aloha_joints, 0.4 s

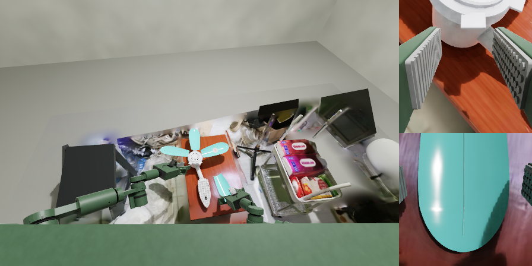R joints 107 -88 15 55 -13 -42 -117, 444 -161 30, 48 14 -87, 37 -93 5, 82. L joints -102 -88 152 -50 22 10 -58, 581 77 99, 52 -52 -68, -54 -81 22, 40. Torso joints 14. Base. Camera 114 2 1005, 62 -1 -79, 0 -100 0
[-1.786, -1.543, 2.649, -0.865, 0.387, 0.166, -1.015, 0.47, 1.867, -1.530, 0.255, 0.960, -0.226, -0.741, -2.046, 0.97, 0.014, 0.000, 0.000, 0.000]

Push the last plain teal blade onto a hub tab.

[-1.787, -1.543, 2.649, -0.865, 0.387, 0.166, -1.015, 0.49, 1.871, -1.554, 0.243, 0.879, -0.248, -0.689, -2.011, 0.97, 0.014, 0.000, 0.000, -0.001]
